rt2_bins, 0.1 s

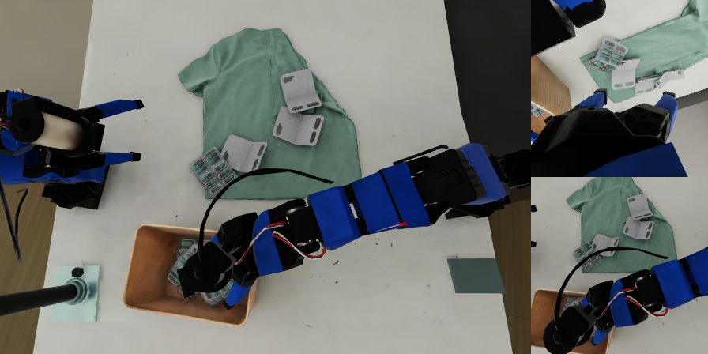R -129 53 92, -24 71 -67, 93 37 6, 61. L 25 169 134, 9 -66 -74, 95 -16 26, 59. Camera -108 -38 498, 23 7 -97, 3 -100 -7

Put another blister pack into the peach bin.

0 130 126 134 128 128 128 119 127 124 128 133 118 115 125
